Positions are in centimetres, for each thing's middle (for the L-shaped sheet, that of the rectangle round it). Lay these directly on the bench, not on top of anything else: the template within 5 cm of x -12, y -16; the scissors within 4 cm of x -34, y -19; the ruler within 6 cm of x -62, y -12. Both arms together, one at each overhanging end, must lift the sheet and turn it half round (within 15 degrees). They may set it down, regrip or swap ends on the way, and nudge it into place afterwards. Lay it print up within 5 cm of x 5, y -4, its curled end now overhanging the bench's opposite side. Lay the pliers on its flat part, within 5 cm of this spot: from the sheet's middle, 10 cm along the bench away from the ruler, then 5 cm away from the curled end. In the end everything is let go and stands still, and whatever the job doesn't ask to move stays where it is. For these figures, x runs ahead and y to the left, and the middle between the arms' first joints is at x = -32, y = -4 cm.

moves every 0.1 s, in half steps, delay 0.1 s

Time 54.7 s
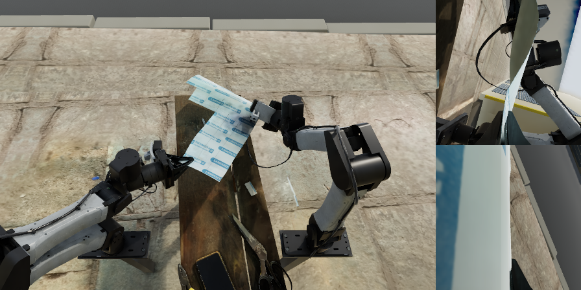C558 R537692411462544581535426557002 L480672344586519547505404528003

R424518506504460494500 L505506490494474500500
R438530501502466494500 L502514500492476501500
R446536498502468494500 L502518504494480502500
R450538496502470496500 L502520504494484502500
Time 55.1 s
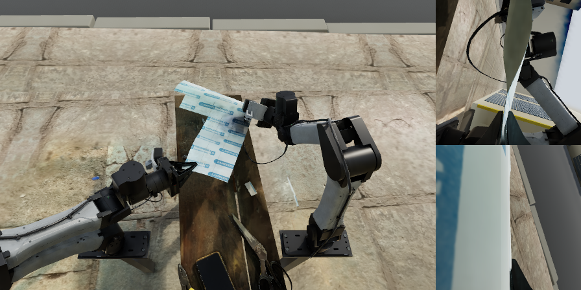C558 R529693414452543576526424560002 L482670340582517554501404529003

R457536493504474496500 L503518508496486502500
R461534493504476496500 L503518508496488502500
R465534491502476496500 L503518508496490502500
R467536489500478496500 L503518508496492502500
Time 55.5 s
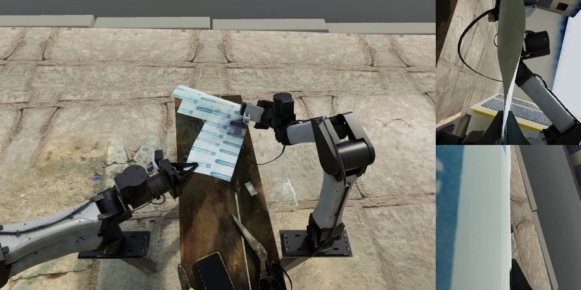C558 R527697414449543574523423560002 L483670339580516558498404529003

R467532491502478498500 L503518508496492504500
R467532491502478498500 L503518508496492504500
R467536489500478498500 L502516506496492502500
R469534486500478496500 L502514506498494502500
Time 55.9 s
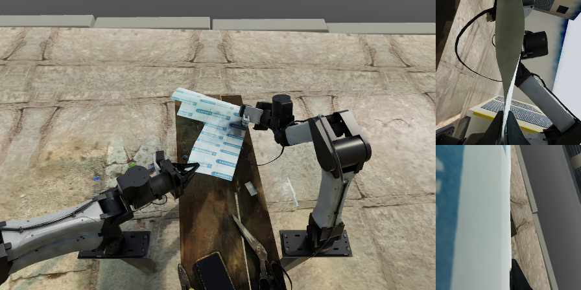C558 R526699415448542574522423560002 L484671340579517558498405530003

R471526486500478498500 L500514506498494502500
R471520486502480498500 L500518504496494504500
R471518486500480498500 L498518504496494504500
R473520486500480498500 L498518504496494504500
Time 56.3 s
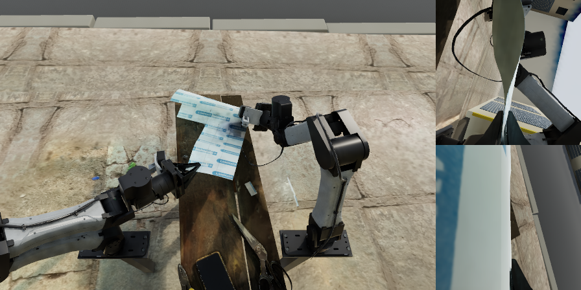C558 R526700415447542574521422559002 L485672340579517559498405530003

R473522486498482498500 L498514504498496504500
R475518486500482498500 L498508504
R477508488500486500500 L498504504
R481508487500488500500 L498504502
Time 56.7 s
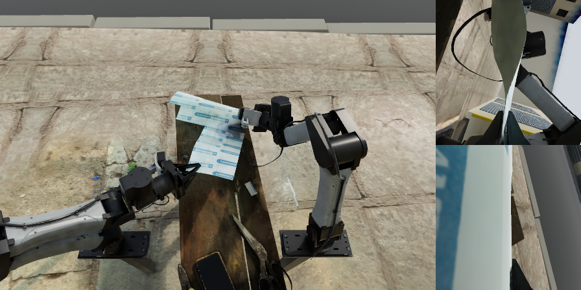C558 R524702415444542571518422560002 L485672340578518560498405531003

R485506489498492500500 L498504502
R489506491 L498504502
R491506493 L498504502
R496504494 L498504502
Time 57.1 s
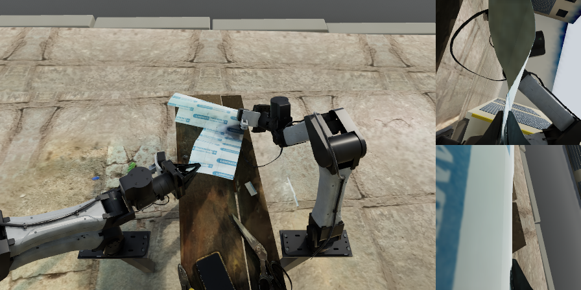C558 R523702414442542570516422560002 L485672340578518560498405531003

R498504496
R500504498
R502504500
R504504500
